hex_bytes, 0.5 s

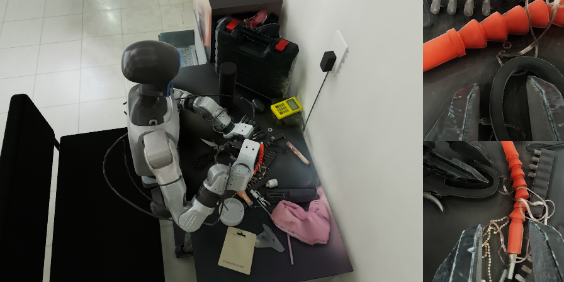R 118 933 497, 28 68 67, 92 -1 -38, 23. L 139 1043 599, 67 58 -46, -56 0 -83, 22. Camera 1056, 0 85 52, 100 0 0

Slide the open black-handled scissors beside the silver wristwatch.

800800800800800800B808B87F57008037F7804B9B
